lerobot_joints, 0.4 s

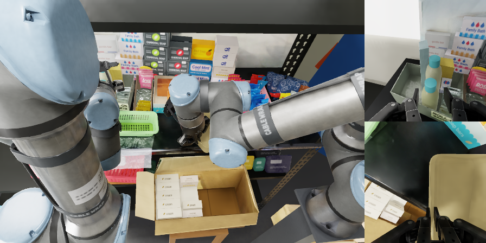R joints -12 -103 -119 -59 79 45, 275 -15 46, 15 -23 -96, 54 -80 28, 10. L joints -94 -96 -156 41 105 -10, 435 304 174, 84 20 -50, 23 -97 0, 47. Camera -175 125 725, 62 -11 -78, -11 -99 6
{"right_j1.pos": -12.3, "right_j2.pos": -103.5, "right_j3.pos": -118.8, "right_j4.pos": -59.2, "right_j5.pos": 78.8, "right_j6.pos": 44.6, "right_grip.pos": 11, "left_j1.pos": -94.3, "left_j2.pos": -96.4, "left_j3.pos": -155.7, "left_j4.pos": 40.7, "left_j5.pos": 105.2, "left_j6.pos": -9.5, "left_grip.pos": 54}

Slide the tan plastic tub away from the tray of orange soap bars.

{"right_j1.pos": -8.2, "right_j2.pos": -100.6, "right_j3.pos": -123.3, "right_j4.pos": -54.4, "right_j5.pos": 76.6, "right_j6.pos": 31.4, "right_grip.pos": 0, "left_j1.pos": -94.3, "left_j2.pos": -96.4, "left_j3.pos": -155.7, "left_j4.pos": 40.7, "left_j5.pos": 105.2, "left_j6.pos": -9.5, "left_grip.pos": 53}
